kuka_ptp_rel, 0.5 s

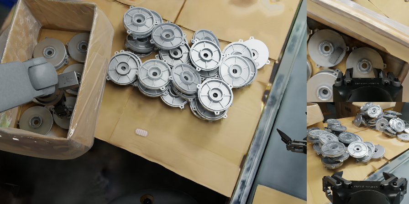R joints -109 65 85 112 15 -25 -65, 301 -467 168, 77 30 -57, 37 -93 0, 102. L joints 132 67 -48 -94 -79 24 24, 456 223 61, 1 -1 -100, -99 -17 -1, 53. Camera 132 -30 1140, 27 -3 -96, -12 -99 0

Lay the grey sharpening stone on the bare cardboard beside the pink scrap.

L: PTP_REL {A1 -0.06, A2 -2.14, A3 -1.60, A4 3.11, A5 -27.47, A6 5.40, A7 -13.48}
L: GRIP(60.2)
